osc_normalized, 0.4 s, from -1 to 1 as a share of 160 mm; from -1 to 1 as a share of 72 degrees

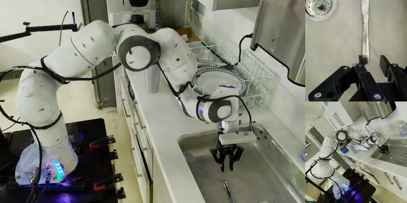R 651 -131 -53, -5 -41 -91, -99 12 0, 33. Camera 157 -775 848, 21 77 -60, 96 -26 0

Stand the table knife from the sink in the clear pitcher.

[-0.013, -0.075, -0.264, 0.000, 0.000, 0.000, 0.25]
